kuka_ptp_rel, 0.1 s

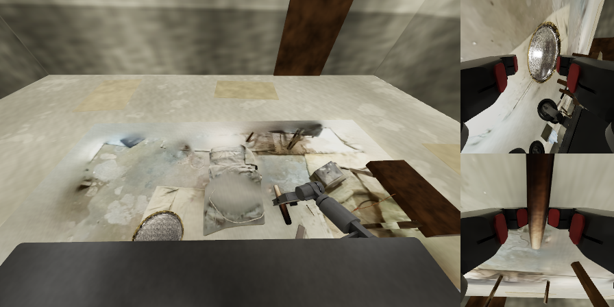R joints 123 -91 69 37 8 -53 7, 588 -407 27, 27 4 -96, -14 99 0, 25. L joints -77 -52 57 11 -108 86 74, 217 553 114, 63 -43 -64, 52 -37 76, 106. Torso joints 128. Base. Camera 137 -1 1061, 67 -3 -74, -2 -100 2

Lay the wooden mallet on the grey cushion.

R: PTP_REL {A1 -0.03, A2 0.00, A3 0.00, A4 0.22, A5 0.02, A6 -0.14, A7 0.00}
R: GRIP(15.2)
L: GRIP(105.8)
